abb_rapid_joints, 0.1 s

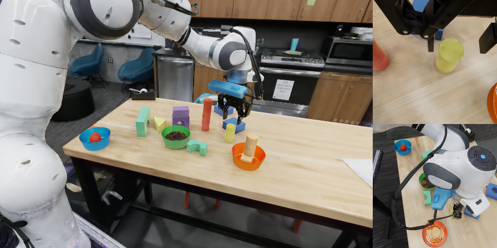R joints -13 23 -12 -96 5 120 -11, 607 -269 106, -2 -1 -100, -27 -96 2, 62. Camera -124 -427 505, 77 39 -50, 45 -89 2
MoveAbsJ [-13.2,23.3,-12.1,-96.2,4.8,120.1,-11.1], vmax, fine, tool0;
g_MoveTo 62.2;

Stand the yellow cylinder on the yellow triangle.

MoveAbsJ [-13.5,23.8,-11.9,-95.5,6.1,120.3,-12.6], vmax, fine, tool0;
g_MoveTo 62.4;
